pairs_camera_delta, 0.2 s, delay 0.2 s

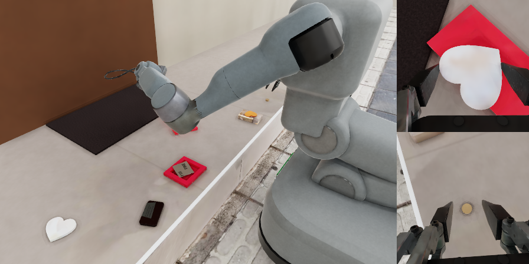R 386 -237 1436, -44 88 20, -59 -45 67, 41. L -134 -96 1255, 17 41 90, 95 17 -26, 80. Camera 686, 0 -83 -56

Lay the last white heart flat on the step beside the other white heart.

R: position x=+0 y=+0 z=+0 grip=+1 | L: position x=-29 y=+68 z=-109 rotation rx=+0.1 ry=-3.6 rz=-2.5 grip=-17
